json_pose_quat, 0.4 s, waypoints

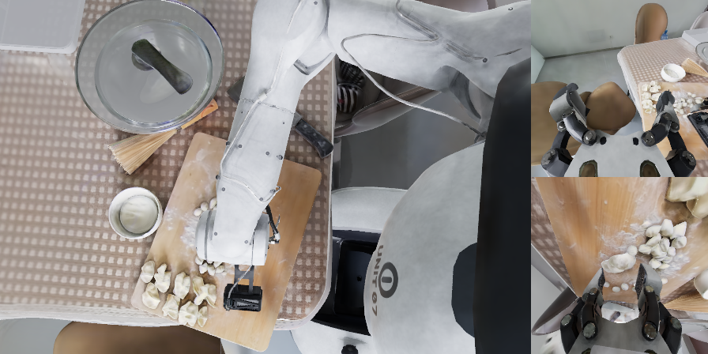R 305 -33 36, 0 0 -100, 100 9 0, 55. L 357 247 209, 96 -14 -24, -15 -99 0, 120. Camera 252 6 910, 3 -20 -98, -99 -15 0
{"right": {"position": [0.305, -0.033, 0.036], "rotation": [0.001, -0.676, -0.737, 0.002], "gripper": 0.055}, "left": {"position": [0.357, 0.247, 0.209], "rotation": [0.045, 0.786, -0.059, 0.613], "gripper": 0.120}}

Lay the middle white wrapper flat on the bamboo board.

{"right": {"position": [0.306, -0.032, 0.017], "rotation": [0.000, -0.676, -0.737, 0.002], "gripper": 0.056}}
